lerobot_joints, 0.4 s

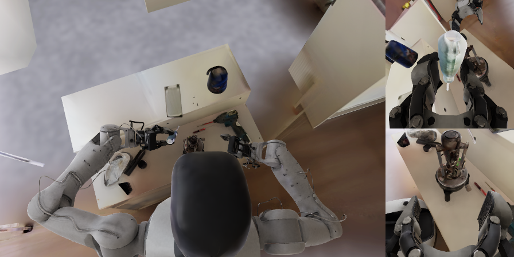R joints -88 -38 80 -118 -37 -46 29, 340 -104 164, 25 91 -34, 97 -26 0, 94. L joints 36 -24 -27 -104 75 -39 37, 369 99 255, 3 -98 -19, -85 7 -52, 30. Camera 70 16 1243, 32 -1 -95, -4 -100 -1
{"right_j1.pos": -87.6, "right_j2.pos": -38.2, "right_j3.pos": 79.7, "right_j4.pos": -118.4, "right_j5.pos": -36.6, "right_j6.pos": -46.3, "right_j7.pos": 28.8, "right_grip.pos": 78, "left_j1.pos": 35.7, "left_j2.pos": -24.2, "left_j3.pos": -27.5, "left_j4.pos": -104.1, "left_j5.pos": 75.4, "left_j6.pos": -38.7, "left_j7.pos": 37.4, "left_grip.pos": 25}

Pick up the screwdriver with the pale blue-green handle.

{"right_j1.pos": -87.6, "right_j2.pos": -38.2, "right_j3.pos": 79.7, "right_j4.pos": -118.4, "right_j5.pos": -36.6, "right_j6.pos": -46.3, "right_j7.pos": 28.8, "right_grip.pos": 77, "left_j1.pos": 40.2, "left_j2.pos": -18.0, "left_j3.pos": -26.7, "left_j4.pos": -109.0, "left_j5.pos": 89.1, "left_j6.pos": -26.2, "left_j7.pos": 48.9, "left_grip.pos": 0}
